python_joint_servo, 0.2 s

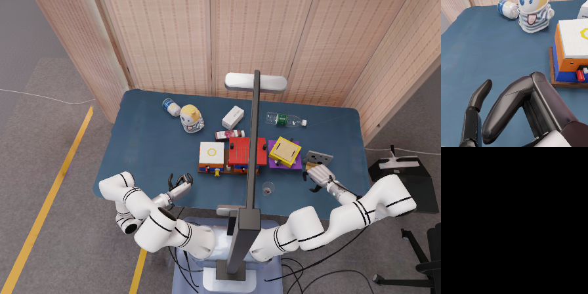R joints 28 -46 -10 -102 -96 60 -2, 289 -350 156, -12 37 -92, 91 42 5, 38, tips -18 89 125, -33 121 148, -32 73 91, -46 74 76, -62 80 65. L joints -39 -88 40 -85 90 100 113, 318 236 136, 82 19 -54, 14 -98 -14, 66, tips 21 81 130, 41 135 149, 35 74 84, 48 75 70, 64 78 60. Camera -183 38 1301, 49 1 -87, 4 -100 1
right.servo_j([0.489, -0.800, -0.169, -1.786, -1.673, 1.040, -0.027])
right.gripper.move(0.038)
right.move_thumb(-0.018, 0.089, 0.125)
right.move_index(-0.033, 0.121, 0.148)
right.move_middle(-0.032, 0.073, 0.091)
right.move_ring(-0.046, 0.074, 0.076)
right.move_little(-0.062, 0.080, 0.065)
left.servo_j([-0.672, -1.539, 0.701, -1.477, 1.577, 1.742, 1.964])
left.gripper.move(0.066)
left.move_thumb(0.021, 0.081, 0.130)
left.move_index(0.041, 0.135, 0.149)
left.move_middle(0.035, 0.074, 0.084)
left.move_ring(0.048, 0.075, 0.070)
left.move_little(0.064, 0.078, 0.060)

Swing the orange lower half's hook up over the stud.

right.gripper.move(0.043)
right.move_thumb(-0.018, 0.090, 0.125)
right.move_index(-0.033, 0.120, 0.148)
left.servo_j([-0.548, -1.465, 0.741, -1.401, 1.613, 1.851, 1.811])
left.gripper.move(0.073)
